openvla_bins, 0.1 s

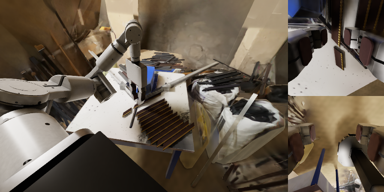R 579 418 281, -2 78 63, -60 50 -63, 101. L -42 31 852, 0 75 66, 58 53 -61, 50. Base. Head 39 41. Camera 725, 0 -75 -66

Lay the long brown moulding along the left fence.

128 128 128 128 128 128 255 126 131 129 127 128 128 123 128 128 128 128 128
